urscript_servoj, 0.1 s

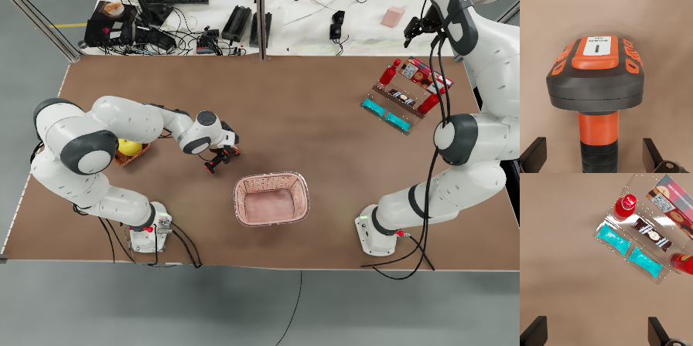R joints 5 4 -7 -81 -2 84 -1, 563 -555 488, -4 -4 -100, -4 -100 4, 88. L joints -13 6 -32 -149 11 154 -7, 304 216 58, 1 1 -100, -74 -68 -1, 87. Camera -183 7 1174, 34 1 -94, 2 -100 0
servoj([0.0797, 0.0773, -0.1138, -1.4144, -0.0330, 1.4711, -0.0181]) # right
rq_move(1) # right
servoj([-0.2193, 0.1130, -0.5659, -2.6089, 0.1889, 2.6902, -0.1220]) # left
rq_move(5) # left

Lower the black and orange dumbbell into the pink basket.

servoj([-0.2316, 0.1663, -0.5473, -2.5784, 0.2293, 2.7030, -0.1765]) # left
rq_move(125) # left
